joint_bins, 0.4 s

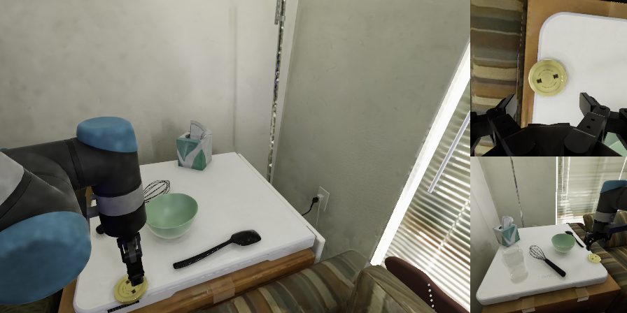R joints -197 -63 125 -151 -90 190, 494 -11 73, -1 1 -100, 45 89 0, 79. Camera 323 -347 492, 76 47 -45, 54 -84 5

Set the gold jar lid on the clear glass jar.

128 130 128 126 128 128 239
